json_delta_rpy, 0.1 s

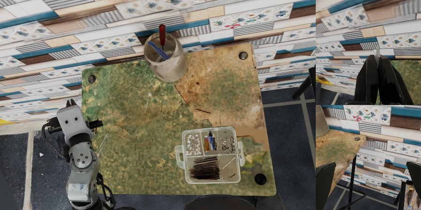R 243 -274 192, 87 40 -28, 40 -92 -6, 82. L 323 365 303, 89 40 -21, 30 -88 -37, 2. Camera 147 -5 870, 25 24 -94, -2 -97 -25

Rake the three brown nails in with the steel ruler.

{"left": {"position": {"x": 2.6, "y": -6.1, "z": -5.9}, "rotation": {"roll": 1.7, "pitch": 1.9, "yaw": -2.3}, "grip": 0.00}}
